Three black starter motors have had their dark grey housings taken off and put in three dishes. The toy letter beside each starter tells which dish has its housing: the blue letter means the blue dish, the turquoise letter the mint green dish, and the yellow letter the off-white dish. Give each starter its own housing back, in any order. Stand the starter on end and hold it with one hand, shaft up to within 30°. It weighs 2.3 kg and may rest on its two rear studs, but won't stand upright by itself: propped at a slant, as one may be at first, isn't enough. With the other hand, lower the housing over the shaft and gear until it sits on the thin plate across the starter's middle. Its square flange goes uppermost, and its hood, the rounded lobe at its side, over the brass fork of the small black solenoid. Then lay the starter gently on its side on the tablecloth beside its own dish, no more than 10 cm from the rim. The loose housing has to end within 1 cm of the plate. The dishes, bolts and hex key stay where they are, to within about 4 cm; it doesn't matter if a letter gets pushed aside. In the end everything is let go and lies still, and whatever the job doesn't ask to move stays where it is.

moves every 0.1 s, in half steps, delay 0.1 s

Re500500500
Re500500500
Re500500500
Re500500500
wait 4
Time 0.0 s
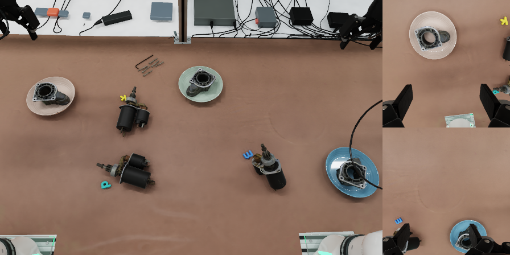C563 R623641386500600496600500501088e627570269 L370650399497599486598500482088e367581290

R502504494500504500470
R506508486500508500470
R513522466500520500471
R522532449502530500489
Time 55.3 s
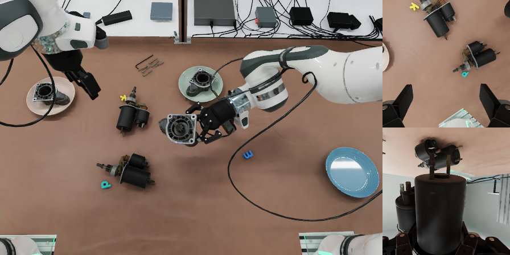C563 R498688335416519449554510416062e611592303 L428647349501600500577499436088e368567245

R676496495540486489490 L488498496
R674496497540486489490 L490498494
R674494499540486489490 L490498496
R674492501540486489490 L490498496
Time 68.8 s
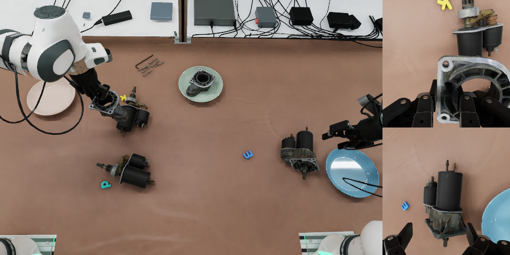C563 R623702337453588506585547479081e627568245 L424694370504600496595495470026e378574275

L646478432508516508490
L648478438510516508490
L652478445510516508490
L658482451510516508490
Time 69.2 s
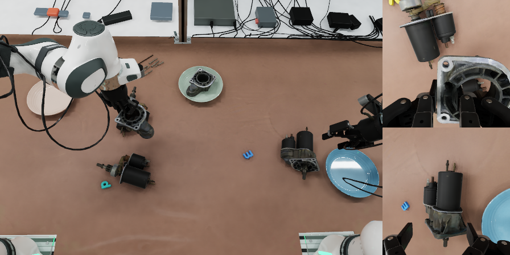C563 R623702337453588506585547479081e627568245 L448693357504600496592495460026e383574272

L663488455508516508490
L665492457506516508490
L667494459506516508490
L669494461506516508490
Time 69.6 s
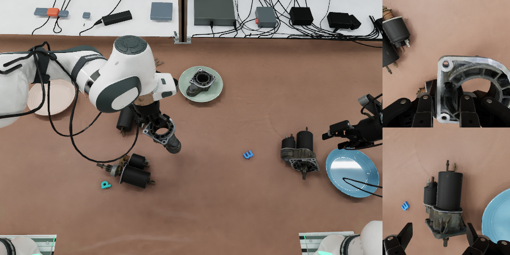C563 R623702337453588506585547479081e627568245 L474692345504600498587495450026e390577273

L661502465506514508490
L655508467506514508490
L631542478506514508490
L612572485506512508490
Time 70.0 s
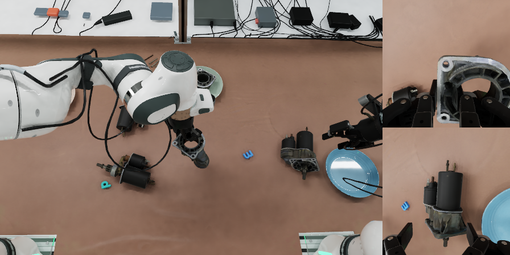C563 R623702337453588506585547479081e627568245 L498694335504600497581495441026e401584278

L584602497508510508490
L568618504508508506490
L550612513508506504490
L537598519510502502490
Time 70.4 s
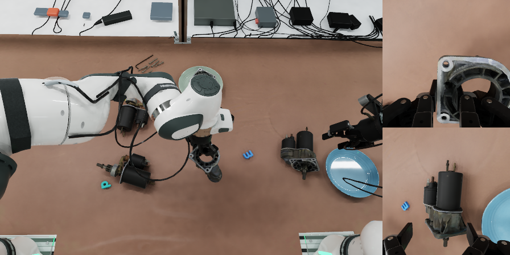C563 R623702337453588506585547479081e627568245 L510710330501600495576496435026e411594283

L523572525510500502490
L517552527512498502490
L511532526512498504490
L511520526514498504490
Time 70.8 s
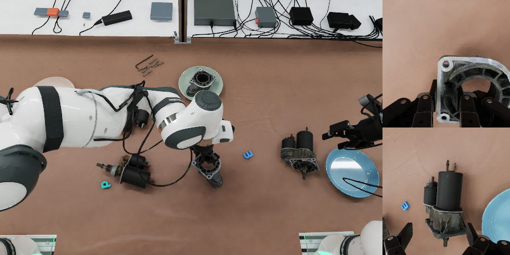C563 R623702337453588506585547479081e627568245 L513725329502600494575495434026e416602287

L511514524514498502490
L511512522512498502490
L509510520512496502490
L509508520512496502490
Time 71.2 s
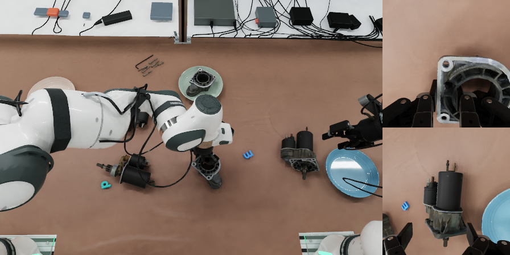C563 R623702337453588506585547479081e627568245 L513729330501600494575495434026e418604288

L509500522512496502490
L507500520512498504490
L507500520512498504490
L507500520512498504490
L507500520512496504490
L507500520512496504490
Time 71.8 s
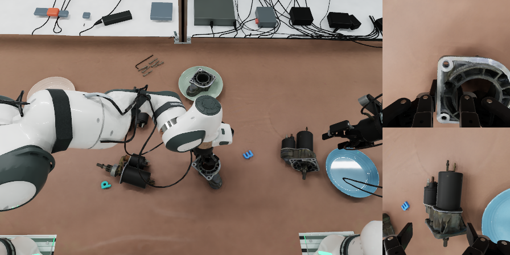C563 R623702337453588506585547479081e627568245 L513729330502600495575496434026e418604288

L508500516510498502490
L504500510506498502490
L502500506
L498500504
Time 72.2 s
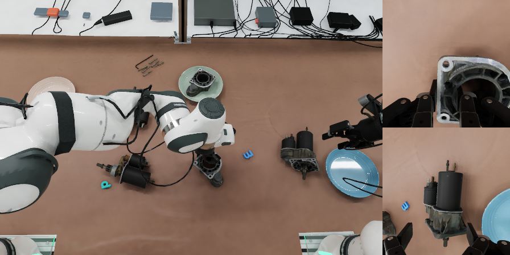C563 R623702337453588506585547479081e627568245 L514729332500600500575499434026e419605288

L496500502
L496500502
L496498500
hold
L496500500500500500518
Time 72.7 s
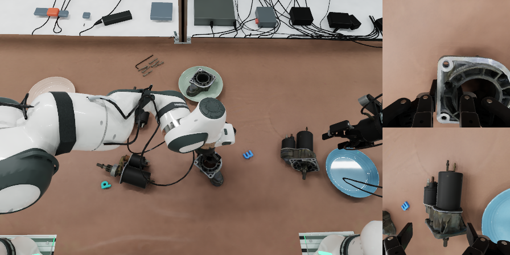C563 R623702337453588506585547479081e627568245 L514730333500600500576500435026e419605288

L496500500500500500518
L496500500500500500518
L496498500500500500513
hold
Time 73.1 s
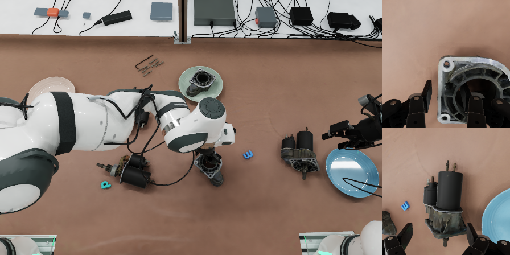C563 R623702337453588506585547479081e627568245 L514730333500600500576500435043e419605288

hold
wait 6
R496494500500496498507 L498498496
R492490500502492498507 L498498496
R480478497504480494506 L498486496
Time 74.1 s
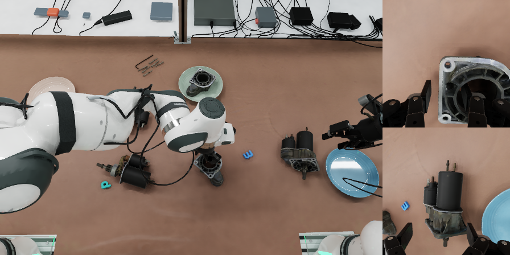C563 R623702337453588506586547479085e627568244 L514730333500600500576500435044e419605288

R470464495506468492500 L498474496
R438460492508454488500 L498438498
R416462487510444484500 L494406498
R382472482513432480500 L484370502498498500532
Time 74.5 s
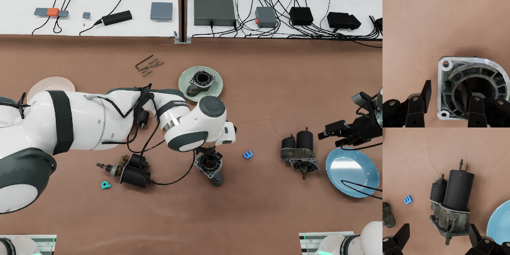C563 R616699337454589504589546494088e625568242 L515726333501600501576500435044e418603287

R359482478515424478500 L474344503496494496532
R341490475517416476500 L456352509494490492531
R335494479519412475500 L440372510490486488520
R332496485521410475500 L409418517486484484509
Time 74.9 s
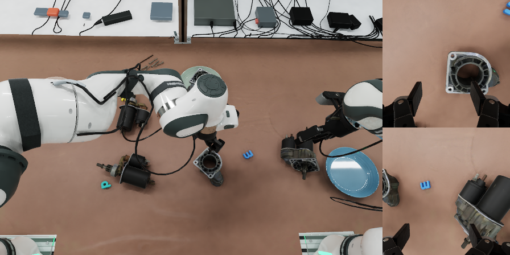C563 R593697333462592495587538531088e623569238 L513705337503600503578499437072e411594284

R332496489521410475500 L385456527485484482500
R328500495519410477500 L359486544485482476500
R324506499517410476500 L344498555487480472500
R322512505515412478500 L332500563489476470500
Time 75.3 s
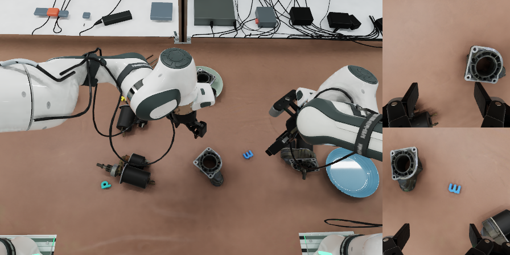C563 R568695328477597493568521571088e621569239 L497697345511599499584490446076e399585282

R320516507515414480500 L330496563491476470500
R328520511513422482500 L332490563493474468500
R336522511510428484500 L336488563493474468500
R358542512508438486500 L340486567495474468500
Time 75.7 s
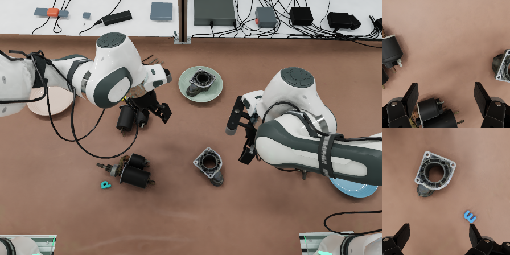C563 R543695325491599496531507595088e616569250 L470698358524597496588476459076e386578280

R374562514508446486500 L344486571495474468500
R400582515506458488500 L354488572497476470500
R417596516504468492500 L364490572497476470500
R441600516502482494500 L386512561497480472500
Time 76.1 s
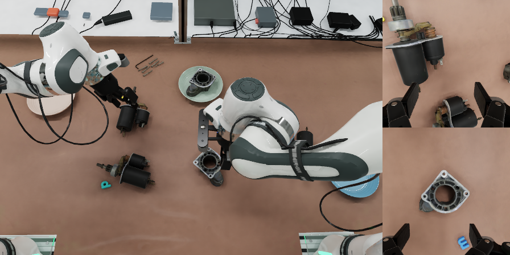C563 R527702324498600500502500600088e610572265 L444698370537593497589463472076e377576279

R459598517500490496500 L406532549497482474500
R475580519 L447558536499486478500
R481560521 L479580531499490480500
R485538522 L517588527500494486500
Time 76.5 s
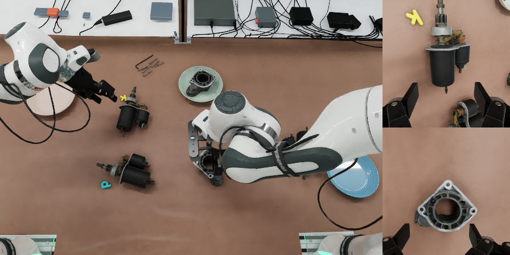C563 R523714324499600498495502600088e606576277 L427702376546589499587455482076e372577282

R487522520 L539588525502496488500
R487514518506504498500 L545568525504498490500
R487510518506504498500 L545546527504498490500
R489512518506504498500 L535524529504498492500
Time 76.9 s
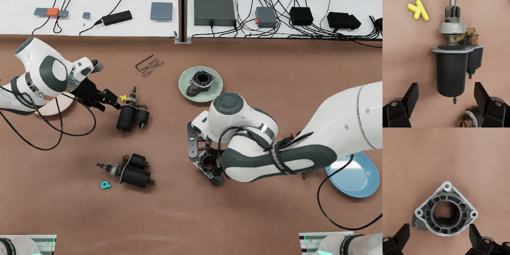C563 R522716324499600498495502600088e605578280 L429715375548588498587453484076e372581289

R491512518 L525508531506498492500
R492512514 L521500531506498492500
R492512508 L517498529506498492500
R494508506 L517500527506498492500
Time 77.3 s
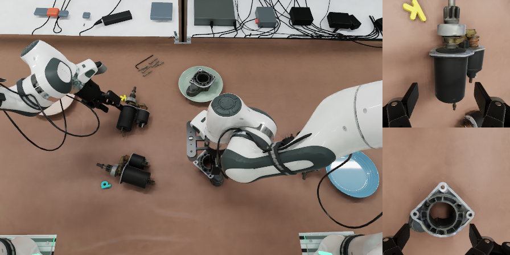C563 R522717326500600500496500600088e604578281 L430717376548588498586452484076e373582292

R496504502 L517502525504498492500
R500500502 L515504520504498494500
L510506514
R502496500 L504506510
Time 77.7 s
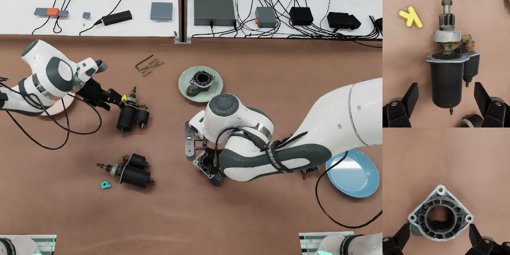C563 R521718327500600500497500600088e603579282 L432716378550586500585450483076e373583292

R504496498 L500502504
R504496498
R504496498 L498496500
R504496498 L498496498
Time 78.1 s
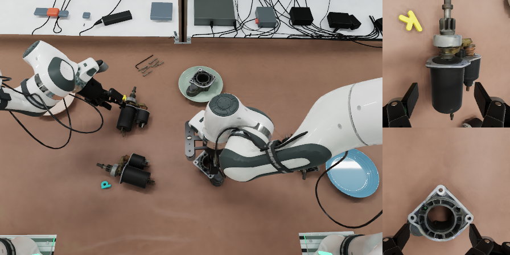C563 R521718327500600500497500600088e603579282 L433717379551586500585450483076e373584294

R504496498 L500496496
R504496498 L500496496
R504496498 L500496496
R504496498 L498496496
R504496498 L498496496
R504496498 L498496496
R504496498 L498496496
R504498498 L498496496
R504498498 L498496496
R504500496 L498496496
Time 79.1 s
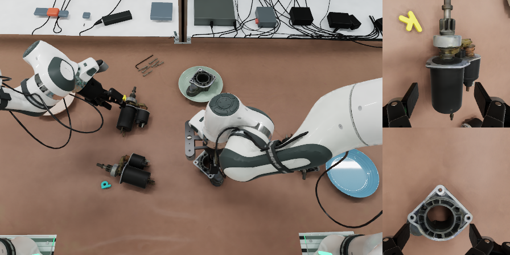C563 R521718327500600500497500600088e603579282 L433717380551586500585450483076e374584294

R504500496 L498496496
R502500498 L498498496
L498498496
L498500496
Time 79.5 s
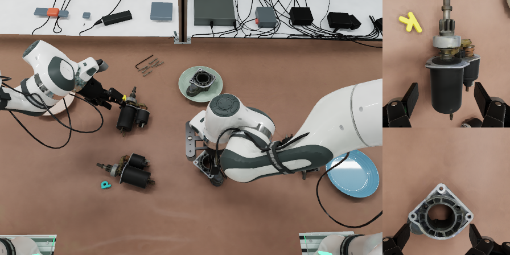C563 R521718327500600501497499600088e604579281 L433717380551586500585450483076e374584293

L498500494
L498500494
R498508500 L502508494
R498516502498504500500 L508516494
R496530502498506500500 L520534497
R496544504498508500500 L532552499
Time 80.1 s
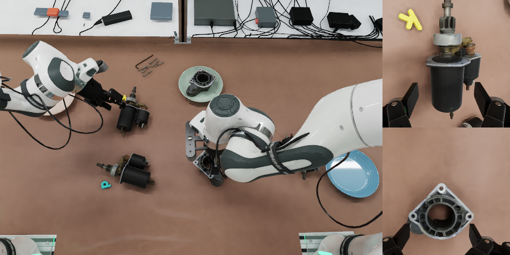C563 R521718326500600500497500600088e604579282 L433717379551586500585450483076e374584293

R494552506498506500500 L540568503
R492558506 L546582509
R488558504 L542578515502500500493
R486556504 L537568525502500498493
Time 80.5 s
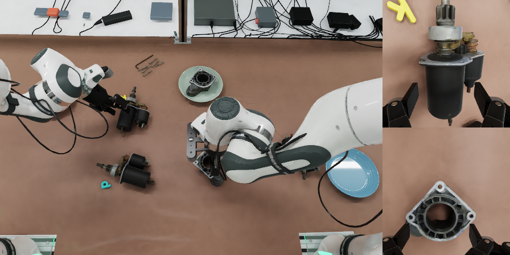C563 R522721326501600500500500600088e603580283 L436723376550587499585451484076e375586296

R486548504 L531546543502500498493
R486542506 L526528555
R486532508 L522520557
R486526508 L516518553
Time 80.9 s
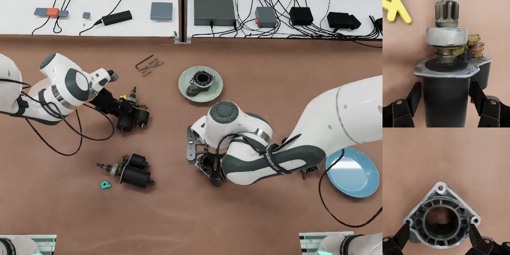C563 R522726326500600500500500600088e602582286 L439728378550586499585450484069e377590300

R486522508 L513520538
R486520508 L511522528
R486520508 L511526522
R488516508 L513530518
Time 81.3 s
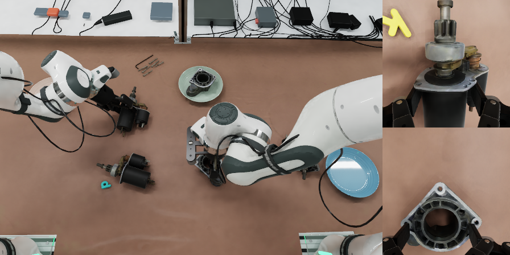C563 R522727326500600500500500600088e601583287 L440728381551586501585450484069e377591301

R492510506 L515532518
R496504504 L515536518
L513532520
R504502496 L511528522
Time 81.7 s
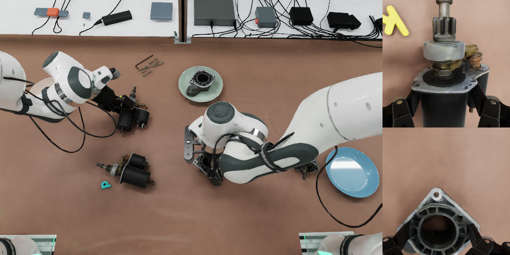C563 R520729327500600500500500600088e600584289 L441729380551586500585450484069e377591302

R504502494 L509526522
R504502494 L509524522
R504502494 L509522522
R504502494 L507522520
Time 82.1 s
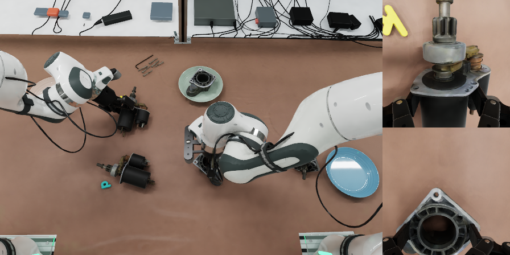C563 R520729327500600500500500600088e600584289 L442730381551586500585449484069e378592302

R504502494 L504518516
R504502494 L502510514
R504502494 L500504510
R504502494 L500504508
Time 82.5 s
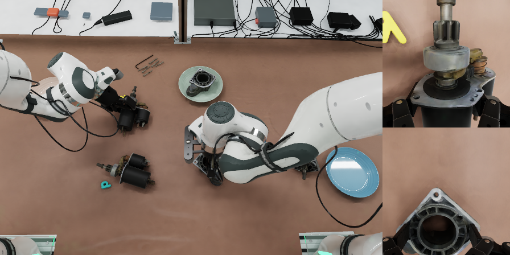C563 R520729327500600500500500600088e600584289 L442732382551586499585450483069e378594304

R504502494 L500502506
R504502494 L500502506
R504496494 L500502506
R504490494 L500502506
R504492494 L500502506
R504492494 L500502506
R504492494 L500502506500498500460
R504492494 L500502506500498500460
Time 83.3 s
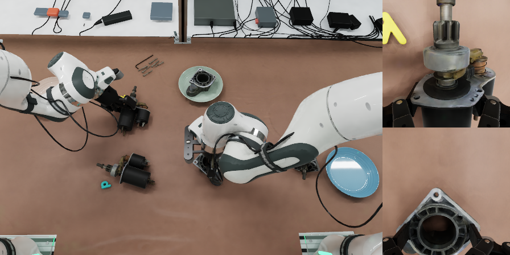C563 R520729327500600500500500600088e600584289 L442732382551586499585450482069e378594304

R504492494 L500502506500498500460
R504492494 L498502504500498500460
R504492494 L498502504500498500460
R504492494 L498502504500498500460
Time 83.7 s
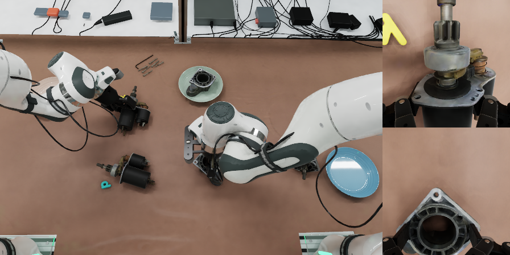C563 R520729327500600500500500600088e600584289 L442732383551586499585450482066e378594304

R504492494 L498502504
R504492494 L498502504
R504492494 L498502504
R504492494 L498502504
R504492494500500500478 L498502504
R504492494500500500478 L498502504
R504492494500500500479 L498502504
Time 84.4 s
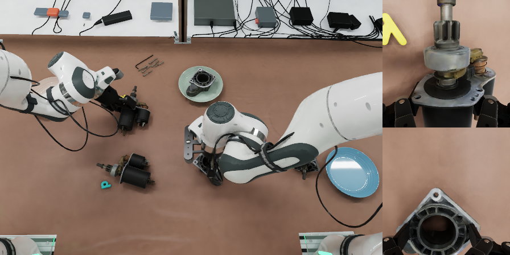C563 R520728327500600500500500600083e600584289 L442732383551586499585450482066e378594304

R510494494498502500486 L498502504
R510492500500502500486 L498502504
R510492500500502500486 L498502504
R510492500 L498502504
R510492500 L498502504
R510492500 L498502504
R510492500 L498502504
R510492500 L498502504
R510492500 L498502504
R510478500 L498488504
R510466500 L498476504
R508432500 L498442504
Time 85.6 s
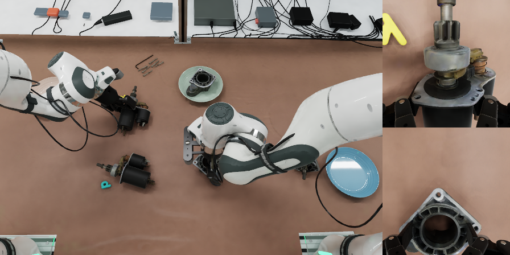C563 R520728327500600500499500600080e600584288 L442732383551586499585450482066e378594304

R504398502 L498408504
R500362506 L498370504
R498340508 L498332504
R498370510504496504490 L500334502
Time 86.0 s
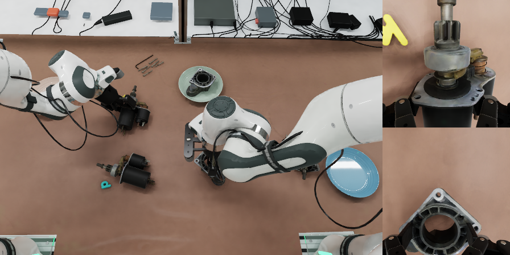C563 R521719326502600498502502600080e603580283 L442731383549587499586452483066e378594304

R498410508504496504490 L506344498502496494490
R496424508502496504490 L512338492502496494490
R496448504500496504490 L514360486500498494460
R494434506498496506490 L513346482500498494460
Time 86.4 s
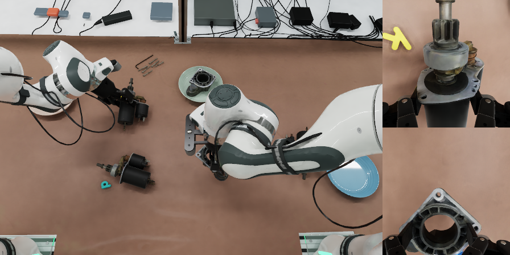C563 R522707326502600500502500600080e606575275 L441723385548588500586453483062e378590300

R492438508500496506490 L511356482500498492460
R490434510500496506490 L508356486502498492490
R488434510502496506490 L506358486502498494490
R486442508500494506490 L506368484502498494490
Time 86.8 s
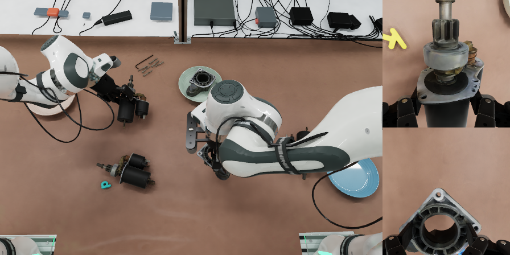C563 R523704326502600500503500600080e607574273 L441719385548587499586452483062e378588298

R484450508500494506490 L507376482502498494490
R484458510500494506490 L507384482502498494490
R484462510500496506490 L507388480500498494490
R484462510500496506490 L507390480500498494490
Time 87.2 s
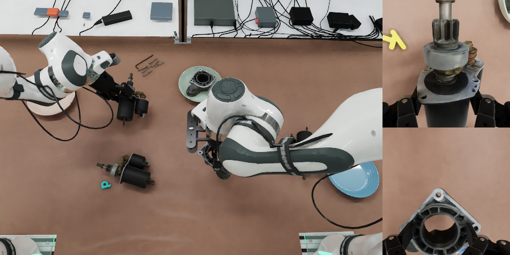C563 R523701326503600500502500600080e608573270 L441716385548588499586452483062e378587297

R484462510500496506490 L507390482502498494490
R486466510500496504490 L506390488504498494490
R490474508 L506392500508498494490
R496488502 L506398514512498494490
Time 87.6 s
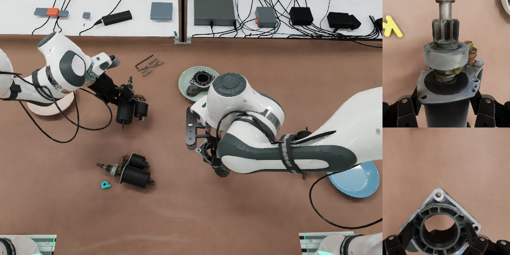C563 R521698327501600500501500600080e608573270 L441714381548587495586451486062e377585295

L507408526514498494490
R500506498 L507424532514498494490
R502506500 L509444528510498494490
R502506500 L509470520506500494490
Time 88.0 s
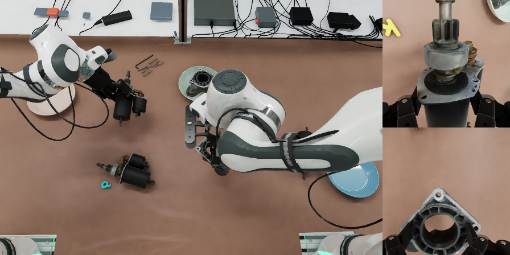C563 R521696327500600500500500600080e609573269 L441705381549587498586451484062e376581289

R500506500 L508492512
R500506500 L508508506
R500506500 L506512506
R500506498 L506512508
